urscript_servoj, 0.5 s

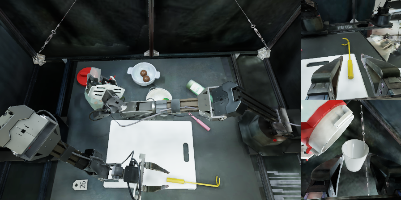R joints -4 51 -38 -84 47 -37, 193 224 184, 76 61 -23, -30 64 71, 44. L joints -29 30 35 -25 -62 11, -182 -37 89, -13 -99 -9, -99 14 -1, 36. Camera -223 11 811, 44 0 -90, -3 -100 -1
servoj([-0.0617, 0.8835, -0.6575, -1.4617, 0.8237, -0.6470]) # right
rq_move(78) # right
servoj([-0.4989, 0.5254, 0.6145, -0.4283, -1.0899, 0.1994]) # left
rq_move(110) # left

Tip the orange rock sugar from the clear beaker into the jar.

servoj([-0.0390, 0.9412, -0.6758, -1.6035, 0.8844, -0.6821]) # right
rq_move(255) # right
rq_move(108) # left
